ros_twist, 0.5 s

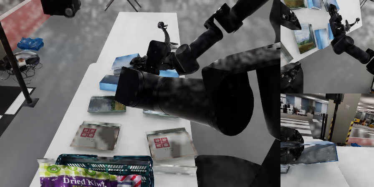R 519 -476 97, 81 -45 -36, -42 -3 -91, 3. L 378 -11 280, -34 -73 -60, -91 42 1, 81. Camera 443 616 764, 2 -78 -63, -100 -3 0

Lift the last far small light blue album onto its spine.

right_twist: {linear: {x: -0.022, y: 0.025, z: 0.080}, angular: {x: -0.92, y: -0.06, z: 0.66}}
right_gripper: {position: 0.000}
left_twist: {linear: {x: 0.000, y: 0.000, z: 0.000}, angular: {x: 0.00, y: 0.00, z: 0.00}}
left_gripper: {position: 0.081}
